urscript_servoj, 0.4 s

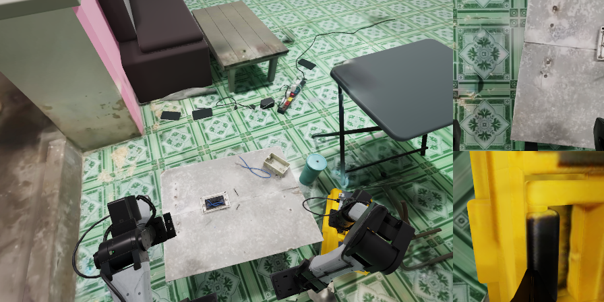R joints -57 104 41 -17 10 -23, 135 -463 -57, -5 -23 -97, -56 -80 22, 0. L joints 7 71 77 -77 1 2, 251 234 222, 34 2 -94, 8 -100 0, 98. Camera 77 51 893, 49 -13 -86, -26 -96 0
servoj([-0.9927, 1.8132, 0.7176, -0.3043, 0.1691, -0.4096]) # right
rq_move(255) # right
servoj([0.1290, 1.2370, 1.3487, -1.3364, 0.0206, 0.0431]) # left
rq_move(1) # left

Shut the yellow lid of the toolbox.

servoj([-0.9823, 1.6995, 0.7757, -0.4666, 0.1681, -0.3980]) # right
rq_move(219) # right
rq_move(0) # left
